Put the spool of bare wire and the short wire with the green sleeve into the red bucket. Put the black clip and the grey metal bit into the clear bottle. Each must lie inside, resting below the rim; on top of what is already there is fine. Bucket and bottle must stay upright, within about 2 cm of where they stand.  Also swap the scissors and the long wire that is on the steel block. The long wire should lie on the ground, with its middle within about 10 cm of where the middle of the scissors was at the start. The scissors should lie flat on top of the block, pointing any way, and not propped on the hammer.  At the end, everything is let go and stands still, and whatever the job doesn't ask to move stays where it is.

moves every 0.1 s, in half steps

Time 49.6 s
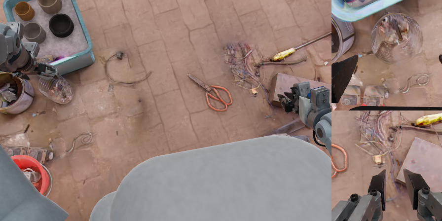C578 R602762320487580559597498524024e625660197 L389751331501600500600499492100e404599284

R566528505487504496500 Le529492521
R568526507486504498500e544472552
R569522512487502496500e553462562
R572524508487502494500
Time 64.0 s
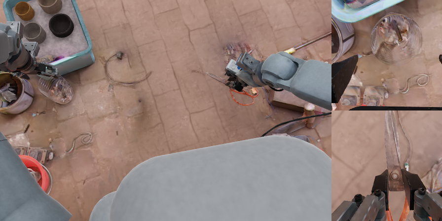C578 R558777335465591521548498588019e632648274 L389751332500600500600499492100e408598287

R560460492500484500490
R552470491500484502490
R562474494500486500490
R566482495500486500490
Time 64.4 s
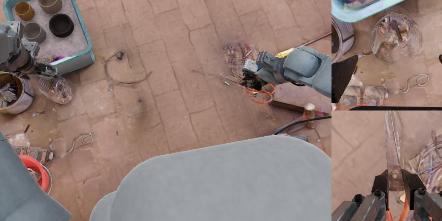C578 R570771334463591517538498593019e637639270 L389751332500600500600499492100e408598287

R568486495500486500490
R570494495500488500490
R570496495500488500490
R570500493500486500490
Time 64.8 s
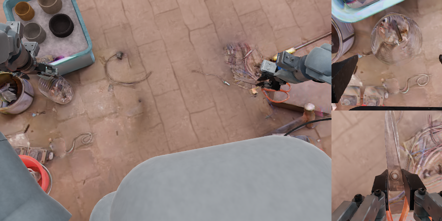C578 R583770332461591513527498596019e640634267 L389751332500600500600499492100e408598287

R572500496500486500490
R574500496500486500490
R574500496500486500490
R574500496500488498490
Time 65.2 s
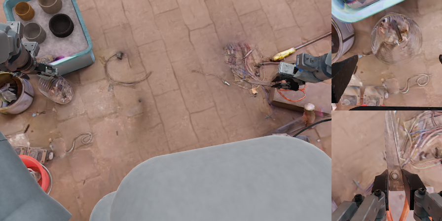C578 R597770331460591508516498599019e641632265 L389751332500600500600499492100e408598287

R574500496500488498490
R572500496500488500490
R574500496500488500490
R576500494500488500490
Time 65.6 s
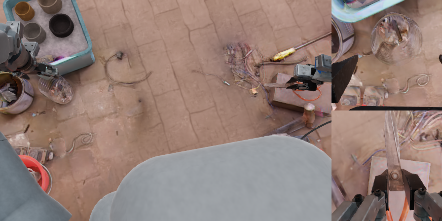C578 R611770330459591504506498600019e642631265 L389751332500600500600499492100e408598287

R576500494500488498490
R574508496500490498490
R570514495500490500490e493524503
R556530495498492500490e488538508
